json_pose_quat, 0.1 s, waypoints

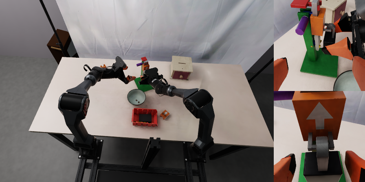R 456 -20 139, 81 34 -48, 38 -93 -1, 71. L 412 94 215, 47 -73 -50, -84 -54 1, 90. Camera -193 48 943, 54 0 -84, 2 -100 2
{"right": {"position": [0.456, -0.020, 0.139], "rotation": [0.103, -0.846, -0.163, -0.498], "gripper": 0.071}, "left": {"position": [0.412, 0.094, 0.215], "rotation": [0.241, 0.761, -0.413, 0.438], "gripper": 0.090}}

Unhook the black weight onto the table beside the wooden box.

{"right": {"position": [0.436, -0.029, 0.142], "rotation": [0.101, -0.850, -0.170, -0.488], "gripper": 0.072}, "left": {"position": [0.413, 0.094, 0.215], "rotation": [0.244, 0.759, -0.415, 0.438]}}
